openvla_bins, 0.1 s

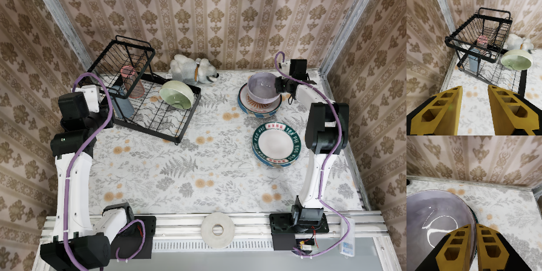R 346 -235 1094, -3 -29 96, 99 -13 -1, 6. L -334 -79 803, -12 -40 91, 99 -15 7, 40. Camera 948, -3 -50 -87

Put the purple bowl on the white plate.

128 131 132 127 128 128 0 128 128 128 128 128 128 106
